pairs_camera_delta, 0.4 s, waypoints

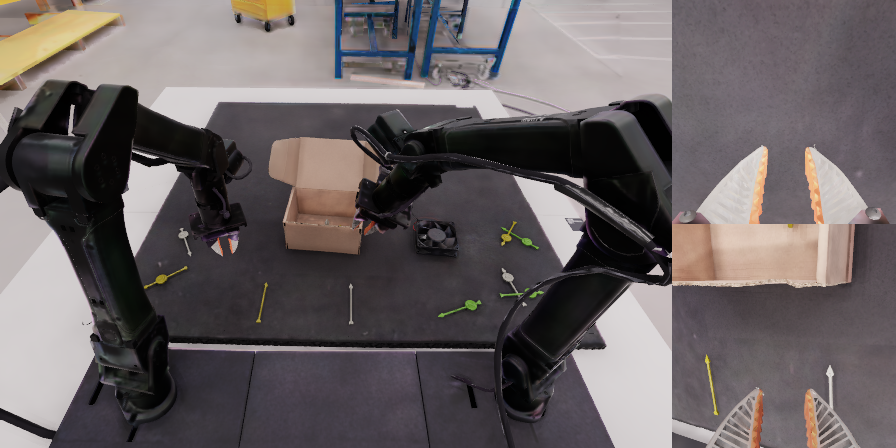R 51 6 696, -41 50 76, 89 38 23, 22. L -235 52 772, -2 72 69, 92 -26 30, 18. Camera 629, 0 -72 -69

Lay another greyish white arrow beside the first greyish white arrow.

R: position x=-46 y=+10 z=-36 rotation rx=+1.9 ry=-11.3 rz=+8.7 grip=+1 | L: position x=-60 y=-29 z=+18 rotation rx=-0.3 ry=+0.5 rz=+0.0 grip=+1
